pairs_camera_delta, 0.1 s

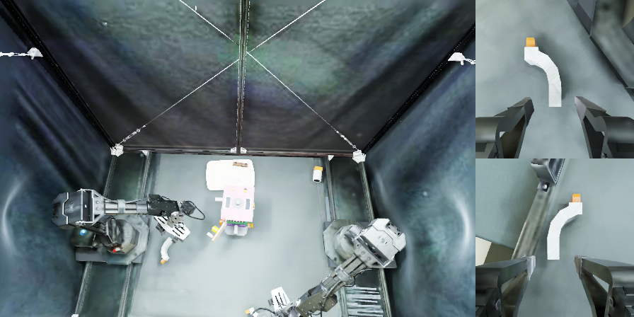R 129 569 1042, -34 51 79, -32 -86 41, 46. L -282 324 1154, -22 66 72, -80 -54 25, 46. Camera 1254, 2 -44 -90

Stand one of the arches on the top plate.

R: position x=-1 y=+2 z=+0 rotation rx=-0.3 ry=+0.2 rz=+0.2 grip=+1 | L: position x=+0 y=+0 z=+1 rotation rx=+0.2 ry=-0.1 rz=-0.1 grip=-1
